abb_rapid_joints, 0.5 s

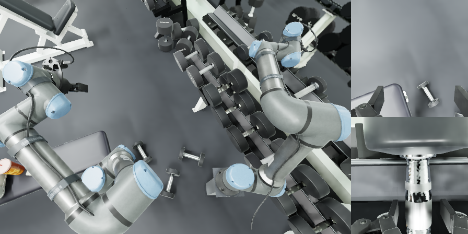R joints -102 -110 -79 -69 75 51, 627 -684 783, 13 -29 -95, -90 -43 0, 56. L joints -44 -54 -111 -85 71 40, 372 418 921, 46 -1 -89, 3 -100 2, 87. Camera -123 -35 1574, 47 -1 -88, -2 -100 0
T_ROB_R: MoveAbsJ [-101.9,-110.1,-78.9,-69.4,75.3,50.6], vmax, fine, tool0;
T_ROB_R: g_MoveTo 56.4;
T_ROB_L: MoveAbsJ [-44.0,-54.0,-111.1,-85.2,70.8,39.6], vmax, fine, tool0;
T_ROB_L: g_MoveTo 87.4;

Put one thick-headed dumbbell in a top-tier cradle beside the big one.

T_ROB_R: MoveAbsJ [-95.8,-102.5,-73.4,-84.1,76.0,51.9], vmax, fine, tool0;
T_ROB_R: g_MoveTo 55.9;
T_ROB_L: g_MoveTo 87.5;
